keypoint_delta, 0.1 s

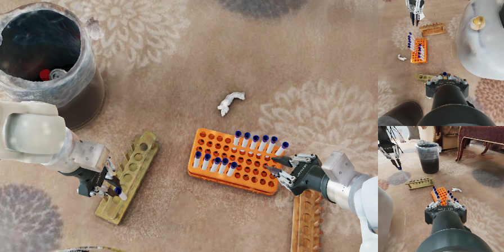R 185 1006 323, -53 71 46, 65 -1 76, 24. L -153 981 254, 32 94 -10, -31 1 -95, 15. Camera 1212, 0 92 38, 100 0 0

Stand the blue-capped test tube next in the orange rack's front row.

R500500500497500497503500504 L536495500507499513498499485
